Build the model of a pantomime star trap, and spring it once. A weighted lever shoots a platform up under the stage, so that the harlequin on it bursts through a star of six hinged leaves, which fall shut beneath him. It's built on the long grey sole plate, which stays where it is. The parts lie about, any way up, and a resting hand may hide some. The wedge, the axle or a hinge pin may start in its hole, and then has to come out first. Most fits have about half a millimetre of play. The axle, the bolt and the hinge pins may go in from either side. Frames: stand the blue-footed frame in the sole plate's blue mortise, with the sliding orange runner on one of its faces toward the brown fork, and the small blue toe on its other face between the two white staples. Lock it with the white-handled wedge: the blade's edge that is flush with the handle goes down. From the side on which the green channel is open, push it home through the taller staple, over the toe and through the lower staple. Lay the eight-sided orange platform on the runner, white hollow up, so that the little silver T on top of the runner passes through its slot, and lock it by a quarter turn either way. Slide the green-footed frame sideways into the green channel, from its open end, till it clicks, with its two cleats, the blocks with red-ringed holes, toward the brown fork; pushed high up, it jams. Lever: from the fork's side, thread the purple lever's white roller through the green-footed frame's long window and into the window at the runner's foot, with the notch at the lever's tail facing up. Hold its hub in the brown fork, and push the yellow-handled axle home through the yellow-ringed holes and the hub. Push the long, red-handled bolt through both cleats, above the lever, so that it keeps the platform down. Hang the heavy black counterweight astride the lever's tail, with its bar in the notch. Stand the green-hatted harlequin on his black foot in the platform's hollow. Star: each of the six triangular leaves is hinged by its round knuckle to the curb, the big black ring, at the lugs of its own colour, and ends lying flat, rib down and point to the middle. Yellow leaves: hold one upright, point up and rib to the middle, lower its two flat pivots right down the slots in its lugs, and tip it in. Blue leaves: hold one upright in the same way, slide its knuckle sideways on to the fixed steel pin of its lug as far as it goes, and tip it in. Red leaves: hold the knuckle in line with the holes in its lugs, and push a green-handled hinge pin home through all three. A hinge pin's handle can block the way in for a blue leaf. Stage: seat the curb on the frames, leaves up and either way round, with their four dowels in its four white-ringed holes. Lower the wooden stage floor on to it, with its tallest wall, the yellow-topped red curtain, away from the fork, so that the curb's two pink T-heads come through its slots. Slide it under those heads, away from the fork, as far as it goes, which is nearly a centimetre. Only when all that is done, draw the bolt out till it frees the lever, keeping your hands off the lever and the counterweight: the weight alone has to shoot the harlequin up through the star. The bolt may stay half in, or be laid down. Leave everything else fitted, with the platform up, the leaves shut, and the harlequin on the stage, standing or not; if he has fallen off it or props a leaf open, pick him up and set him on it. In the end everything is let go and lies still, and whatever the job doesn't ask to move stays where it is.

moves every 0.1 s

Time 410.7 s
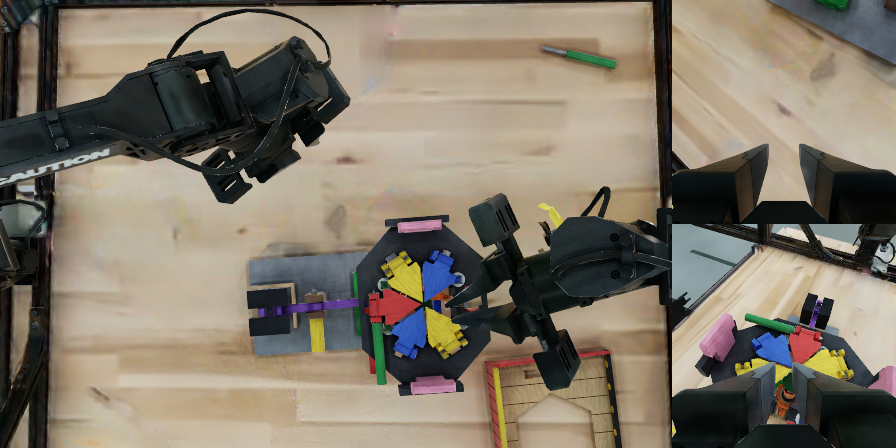C586 R523664237424557470460495592013 L482692287536593498425527440026

L434554539483478517500
L442542525484481514500
L456529515488486510500
L474517507492492505500
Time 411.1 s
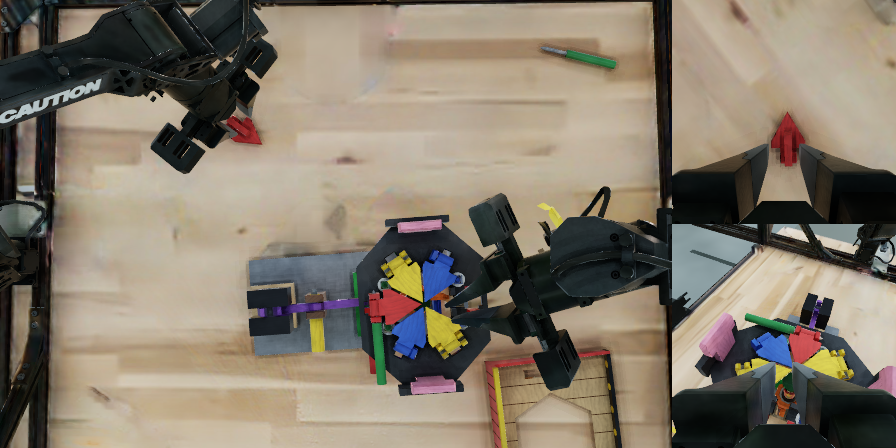C586 R523664237424557470460495592013 L462706296522597487439503421026

L490506502497497502500
L498501500
hold
hold
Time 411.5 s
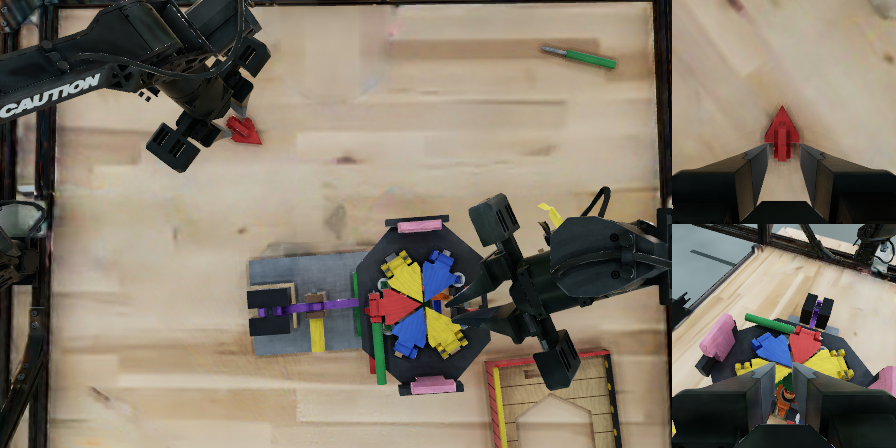C586 R523664237424557470460495592013 L459708296521597484441499419026

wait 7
L500502499
L501504500
L501505499
L500504499
L500505498
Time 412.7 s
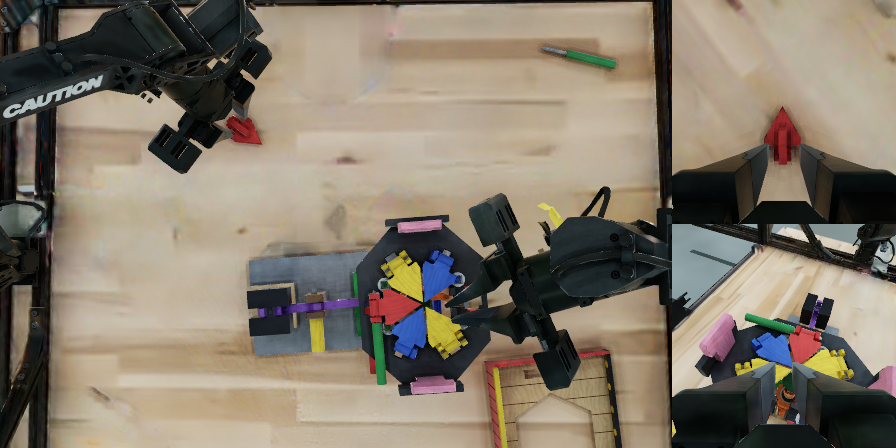C586 R523664237424557470460495592013 L460709296521597484440500420026

L501505499
L501506499
L501504499
L501504499
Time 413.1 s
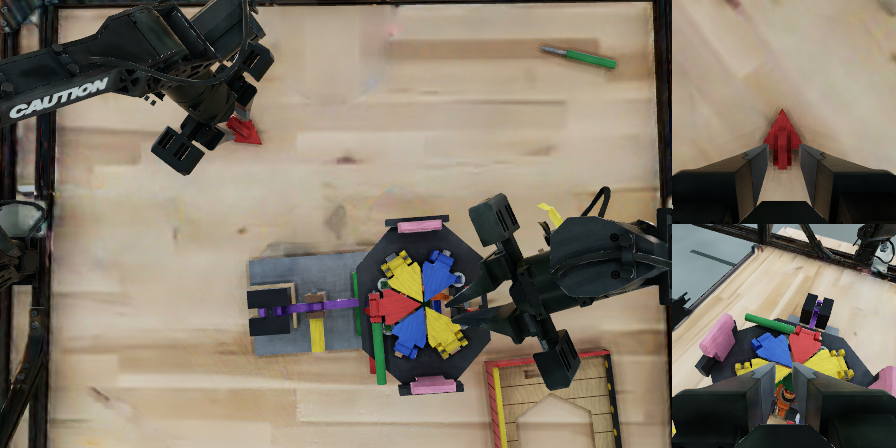C586 R523664237424557470460495592013 L460711295521597484440500420026

L501505499
L500506499
L500505499
L501504499
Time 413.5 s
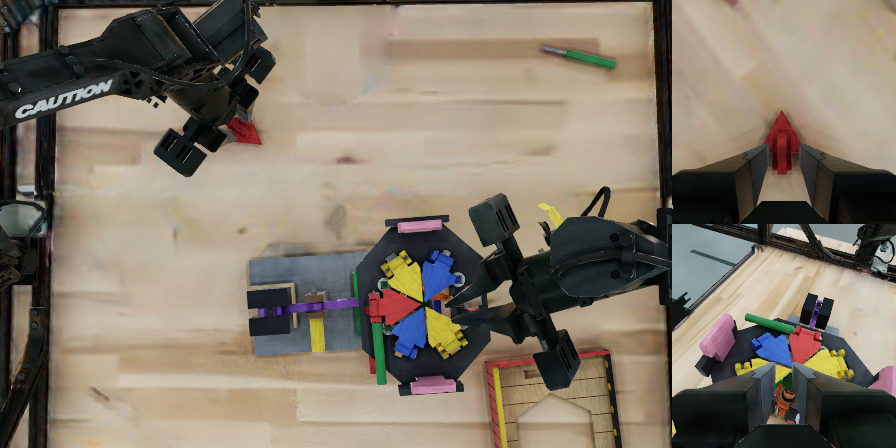C586 R523664237424557470460495592013 L460713295521597484440500420026

L501505499
L501506499
L500504499
L500502499
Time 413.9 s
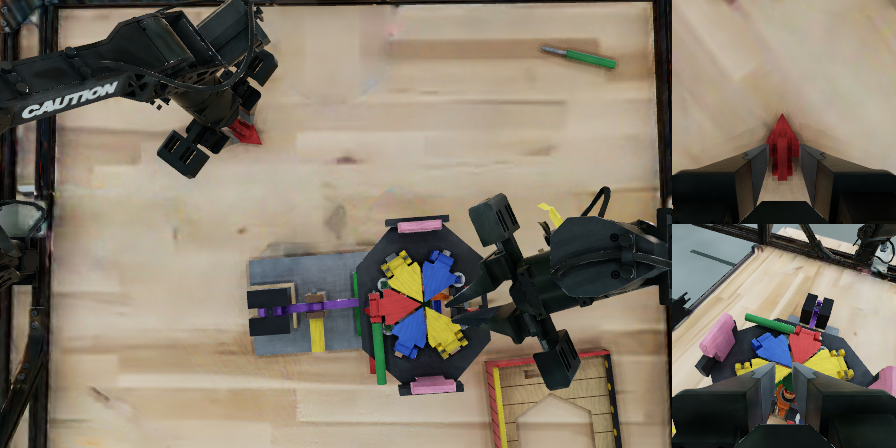C586 R523664237424557470460495592013 L461714295521597484440500420026

hold
L500500500500499500474
L500500500500499500474
L500501500500500500486
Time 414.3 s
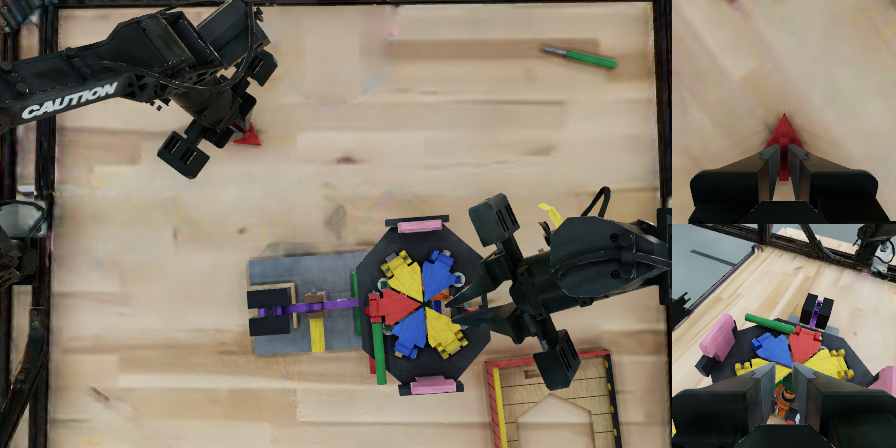C586 R523664237424557470460495592013 L461714295521597484441500419007

L500501500500500500494
L500500500500500500494
L500500500500500500494
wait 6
L500491500
L500483500
L503477502504505499494
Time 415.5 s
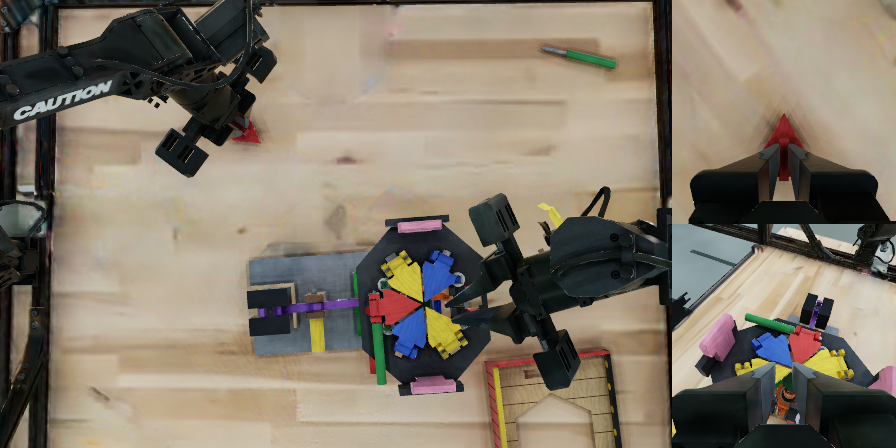C586 R523664237424557470460495592013 L461711295521597485441500419007

L503476501508510500494
L505482502511513500494
L505488502512514501494
L505493503513515501494
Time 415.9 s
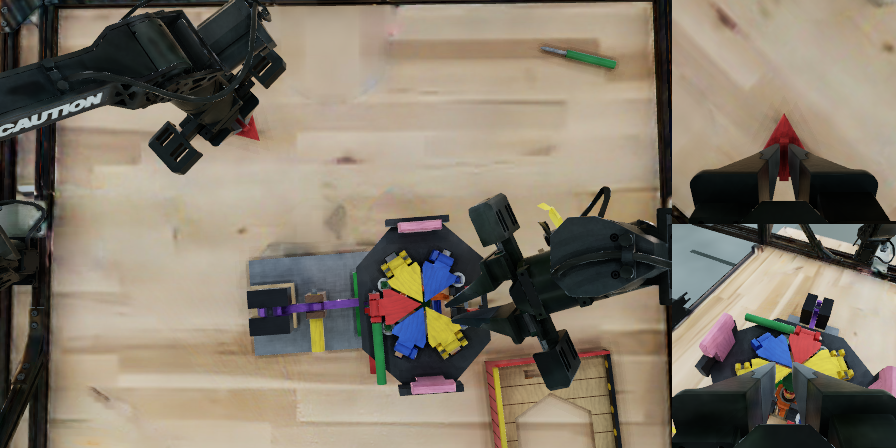C586 R523664237424557470460495592013 L462705295518598493429509430007

L506494503513516501494
L507495502512516501494
L507495502512515501494
L507495502513515502494
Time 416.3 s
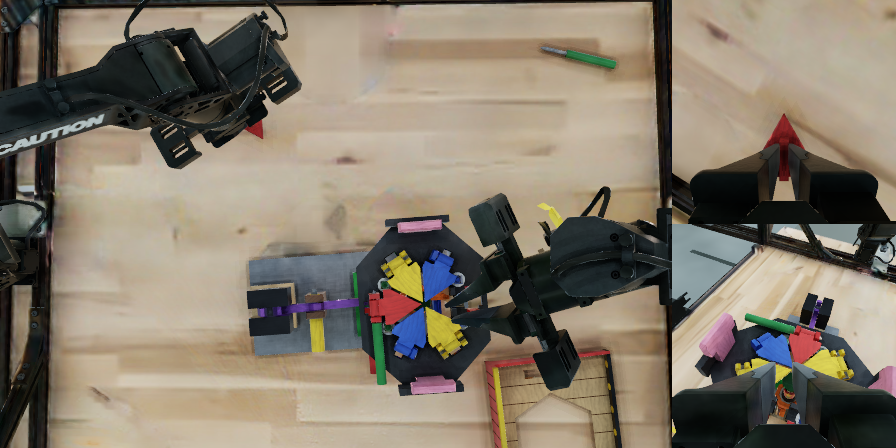C586 R523664237424557470460495592013 L465703296517598508414519452007

L507496502513515502494
L507495502513515502494
L508494502513515502494
L508493502513514503494
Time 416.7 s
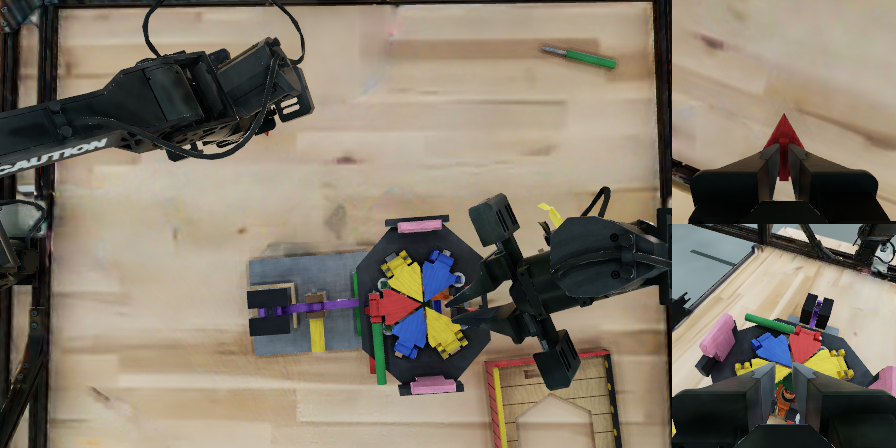C586 R523664237424557470460495592013 L468701297517596522406523476007

L508493500513514503494
L508492500513514503494
L508491500513514503494
L508490500513514504494
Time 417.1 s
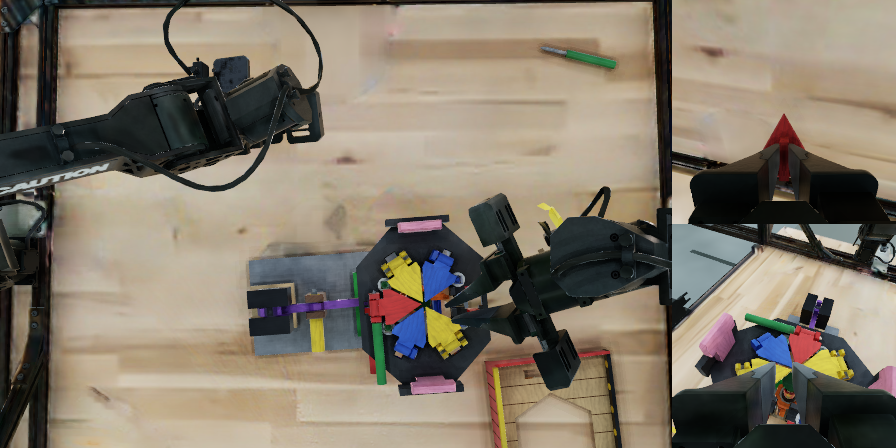C586 R523664237424557470460495592013 L471698297519592533402521496007

L508490500514514504494
L509489499514514504494
L509488498514513504494
L509488497514513505494
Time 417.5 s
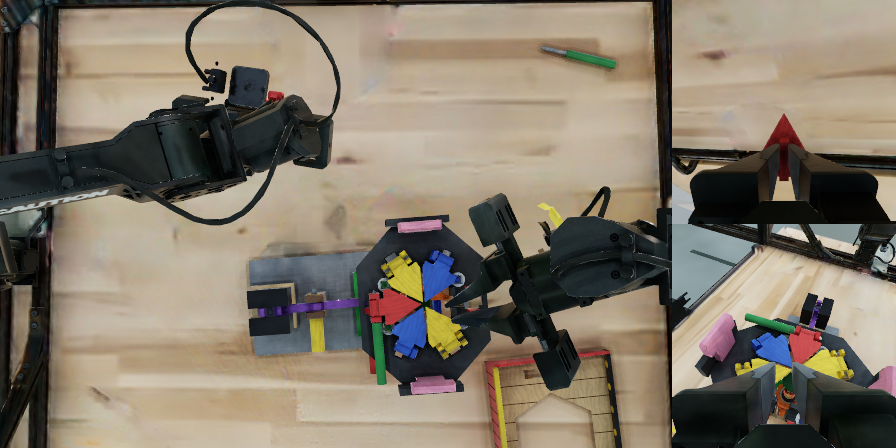C586 R523664237424557470460495592013 L475694297522585548403513522007

L509487497514513505494
L508486496514512505494
L508485496515512505494
L507485495515512506494
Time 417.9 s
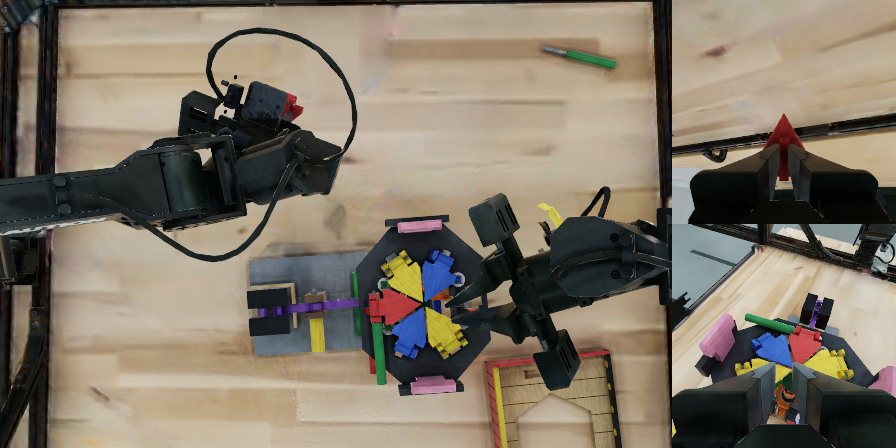C586 R523664237424557470460495592013 L478689295526576559408500540007

L507484495515511506494
L507483494515511506494
L506483493515510506494
L506482492516510506494
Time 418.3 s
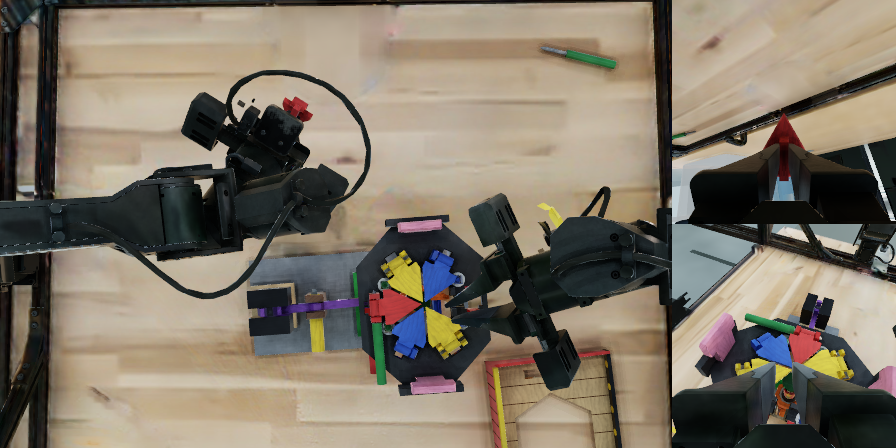C586 R523664237424557470460495592013 L481683293530566568415485551007

L506481491516509507494
L505481490516509508494
L504479490516508507494
L503479488517508507494
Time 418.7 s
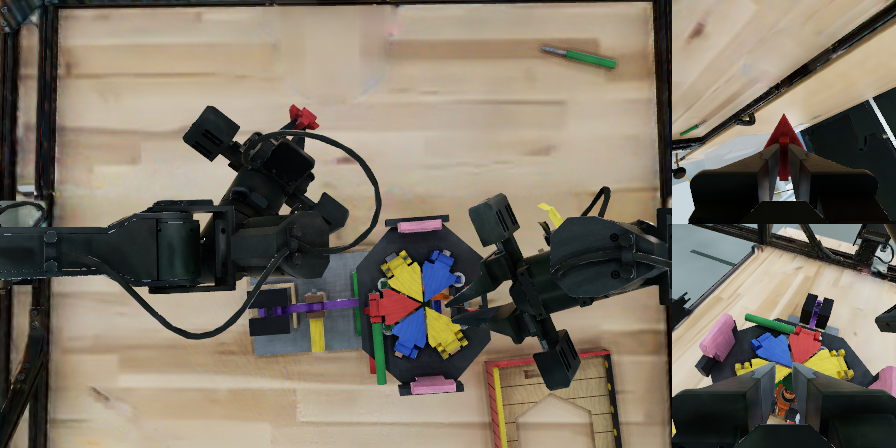C586 R523664237424557470460495592013 L483676289534553578425466556007

L502479488517507508494
L501478486516506508494
L501478485516506508494
L500486491510503504494
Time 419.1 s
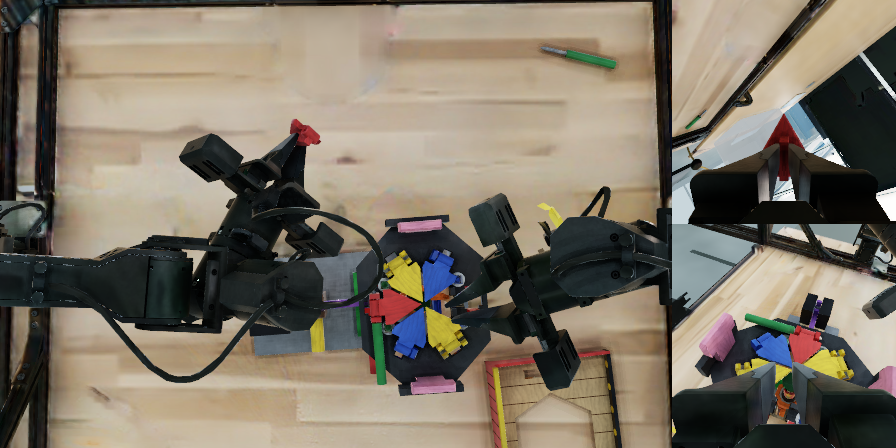C586 R523664237424557470460495592013 L484666283538537585436444553007

L500496497504501501494
hold
hold
hold
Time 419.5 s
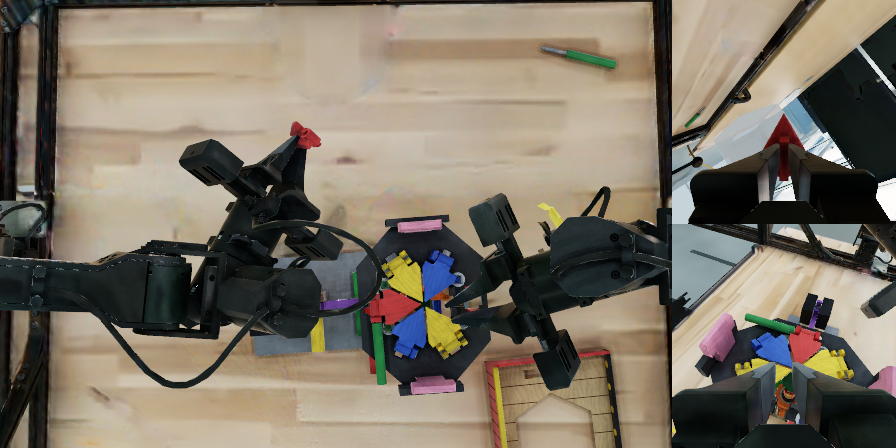C586 R523664237424557470460495592013 L484666283538535585436443552007

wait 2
R500495500
R500490500
R500483500
R501480500
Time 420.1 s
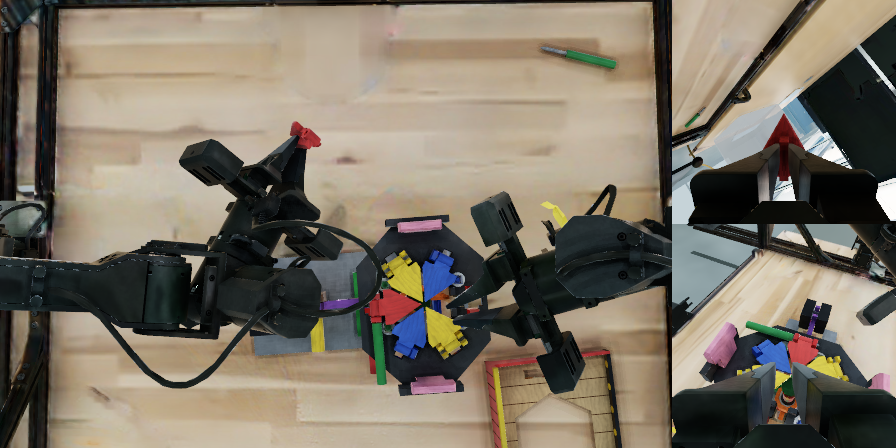C586 R522659237424557470460495592013 L484666283538535585436443552007

R501479500500500500538
R501479500500500500538
R500487500500500501527
R500496500500500500508
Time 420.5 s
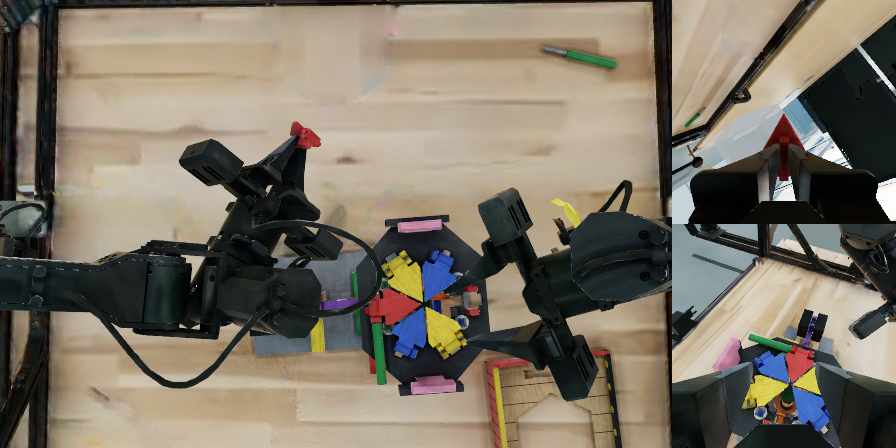C586 R523652237423556470460495592050 L484666283538535585436443552007

hold
hold
hold
R499500501
R494500503502498501500
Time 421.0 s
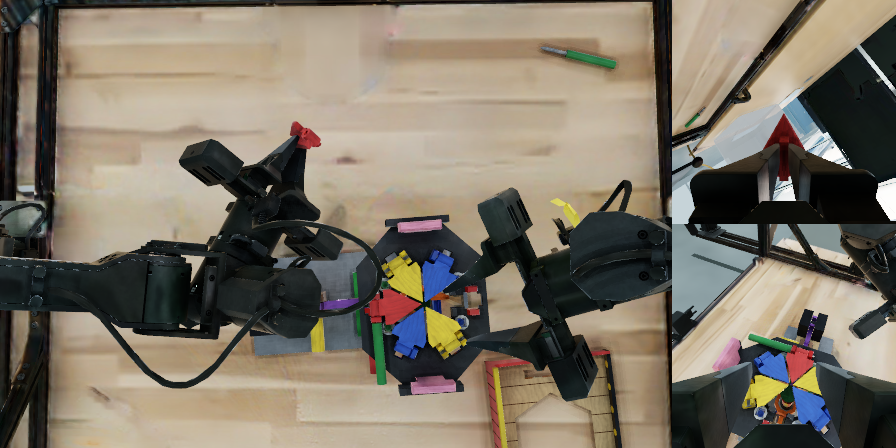C586 R522652237423557469460495591051 L484666283538535585436443552007

R488499507505496502500
R482498512507494502500
R478498517508492503500
R473499522509490504500
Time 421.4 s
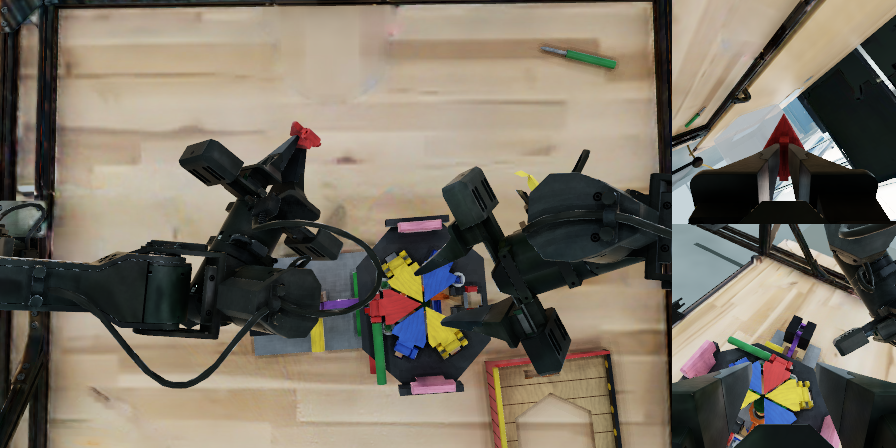C586 R515652242424557468452485586051 L484666283538535585436443552007

R471501526510489505500
R469501531510489506500
R469504536510489506500
R471505541511489508500
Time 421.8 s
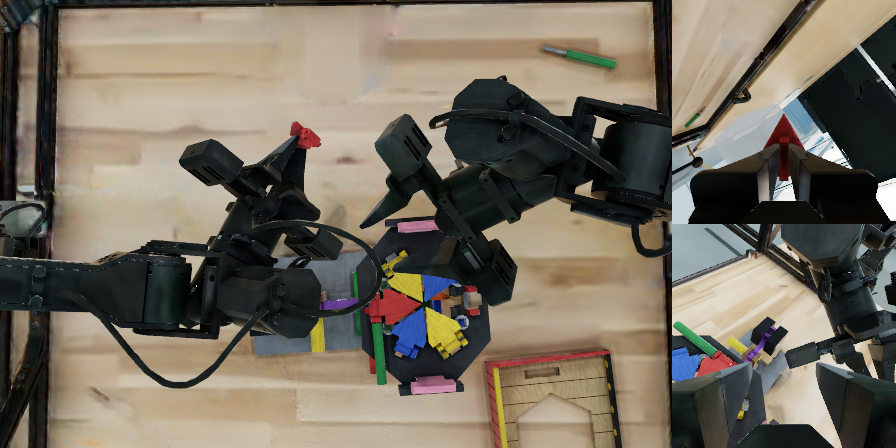C586 R503653255426556463441470575051 L484666283538535585436443552007

R473507543510489509500
R476508545510490509500
R480510544509491509500
R484510542508492509500
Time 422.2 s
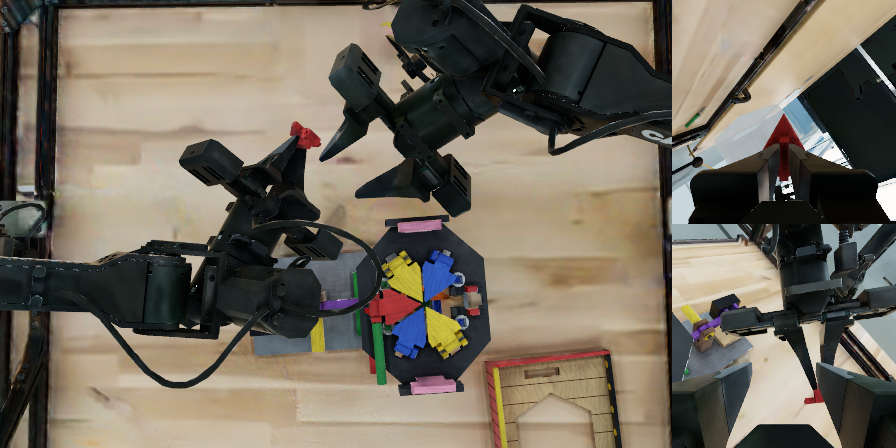C586 R494657273424551460436454561051 L484666283538535585436443552007

R488510539507493508500
R491509533506495507500
R494506524505496506500
R497504514502498503500
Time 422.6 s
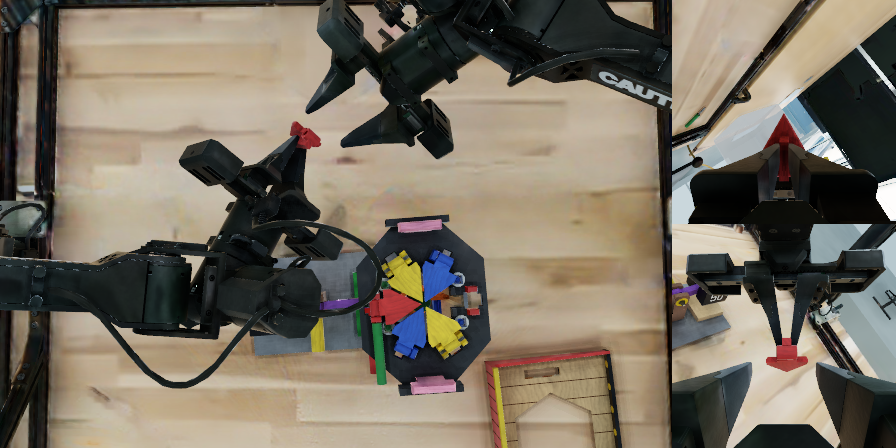C586 R491660284423548458436445554051 L484666283538535585436443552007

R499501506
hold
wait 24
R499502499
R497503499
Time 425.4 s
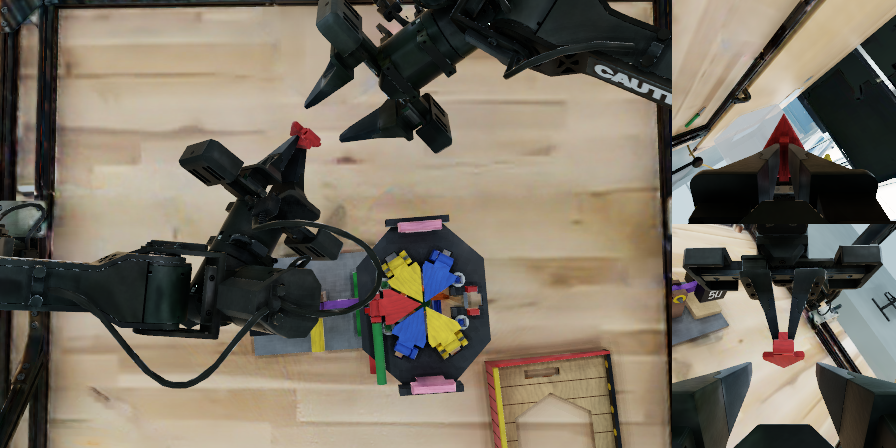C586 R490661286423547458436444553051 L484666283538535585436443552007

R496503498
R496503498
R498502499
R498501499501500499500
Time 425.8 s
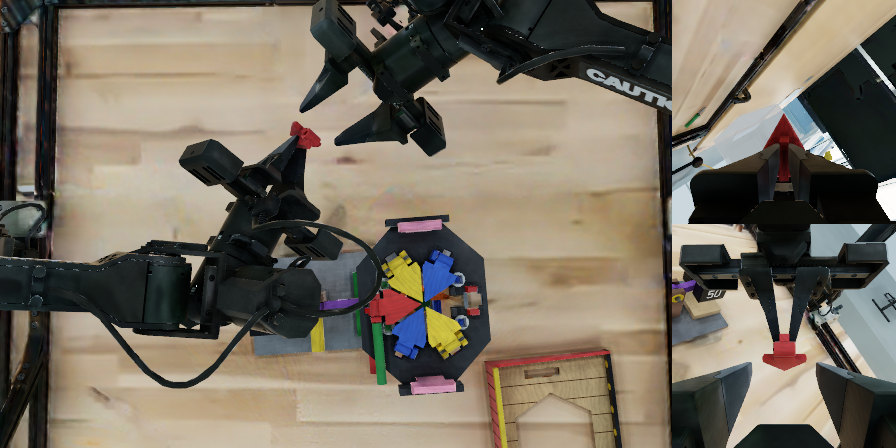C586 R489662285423547457436444553051 L484666283538535585436443552007

R497502499
R496502498
R497503499
R498501499
